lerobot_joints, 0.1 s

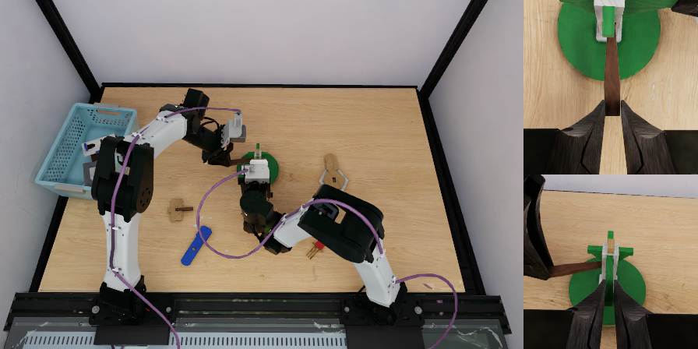R joints 59 121 50 67 60 1, 357 5 105, 100 -1 -3, -1 -100 4, 7. L joints -16 124 93 -44 44 64, 409 89 66, 0 -71 -71, -100 -4 4, 15. Camera -152 0 963, 50 -1 -87, 0 -100 1
{"right_j1.pos": 59.3, "right_j2.pos": 121.3, "right_j3.pos": 50.1, "right_j4.pos": 66.6, "right_j5.pos": 59.6, "right_j6.pos": 1.2, "right_grip.pos": 8, "left_j1.pos": -16.2, "left_j2.pos": 124.2, "left_j3.pos": 93.3, "left_j4.pos": -43.6, "left_j5.pos": 43.5, "left_j6.pos": 64.5, "left_grip.pos": 17}

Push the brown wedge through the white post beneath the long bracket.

{"right_j1.pos": 59.3, "right_j2.pos": 120.9, "right_j3.pos": 49.5, "right_j4.pos": 66.8, "right_j5.pos": 58.0, "right_j6.pos": 1.4, "right_grip.pos": 0, "left_j1.pos": -15.8, "left_j2.pos": 128.3, "left_j3.pos": 98.8, "left_j4.pos": -49.0, "left_j5.pos": 44.2, "left_j6.pos": 64.9, "left_grip.pos": 0}
